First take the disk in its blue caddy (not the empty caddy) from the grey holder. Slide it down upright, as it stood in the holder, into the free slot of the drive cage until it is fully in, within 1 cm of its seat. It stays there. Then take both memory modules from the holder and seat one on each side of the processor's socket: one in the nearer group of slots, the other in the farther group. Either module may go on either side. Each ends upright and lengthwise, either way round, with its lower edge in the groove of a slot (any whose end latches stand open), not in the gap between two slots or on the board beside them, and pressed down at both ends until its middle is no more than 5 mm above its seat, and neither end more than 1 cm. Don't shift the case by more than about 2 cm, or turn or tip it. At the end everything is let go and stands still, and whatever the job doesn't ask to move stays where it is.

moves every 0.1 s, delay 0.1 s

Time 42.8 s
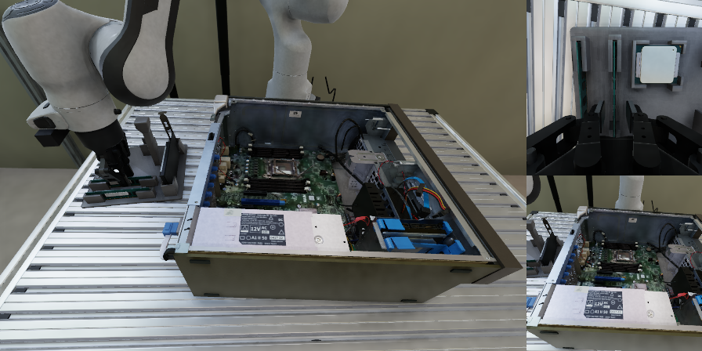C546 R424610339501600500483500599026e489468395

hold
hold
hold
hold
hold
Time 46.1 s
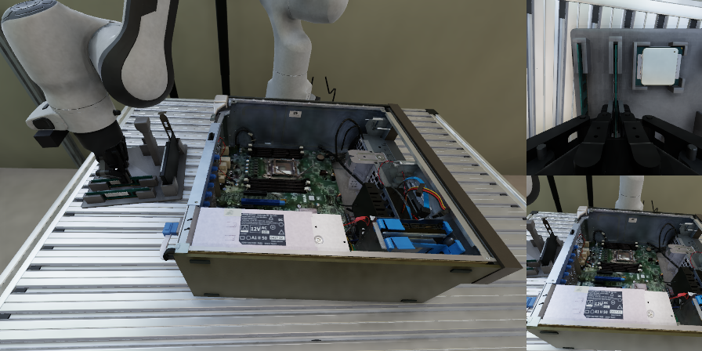C546 R423609339501600500483500599004e489468395

hold
R499494500
R499488500
R499483500
R500479500
R499469501
R499460502
R499445503
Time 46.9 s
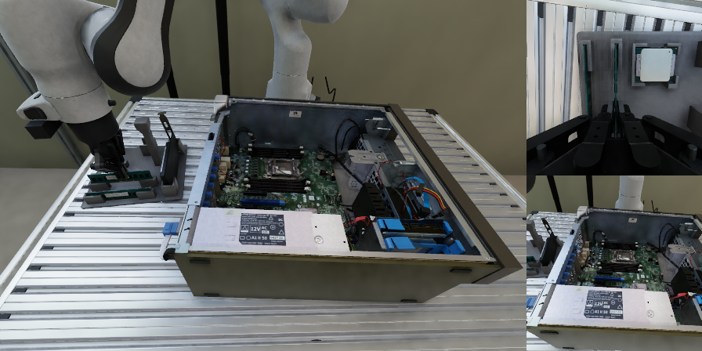C546 R424602338501600499483501599004e492464399

R499433504
R498424504
R498420504502501502496
R498420504502501502496
R498421503502501502496
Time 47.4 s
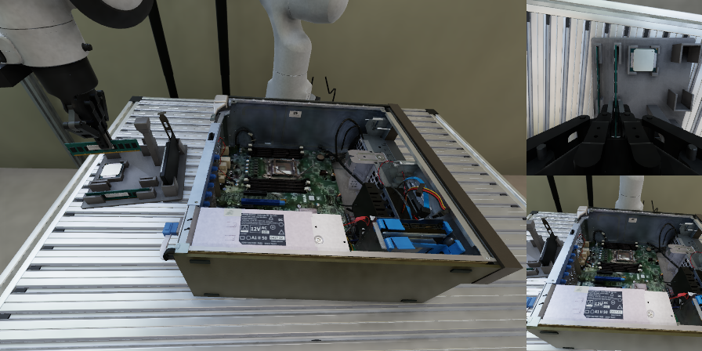C546 R424575338502600498482502598004e501456409

R512431501503502502496
R526440500503503502496
R538462500503504502496
R545480500502504502496
R548494502502504502496
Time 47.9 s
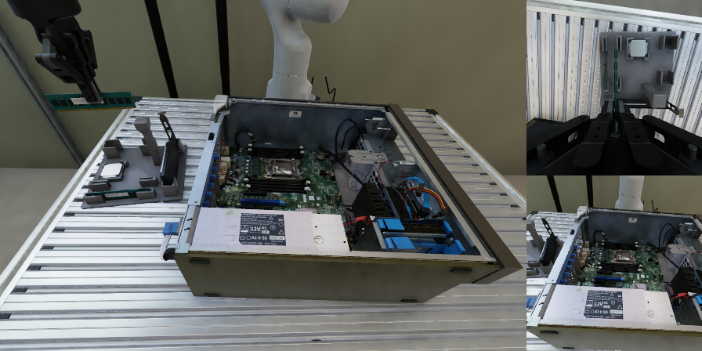C546 R434554337502600498484502599004e510450420

R535501504503503502496
R534502504502503502496
R535501503502504502496
R540500502501504502496
R531498501501503503496
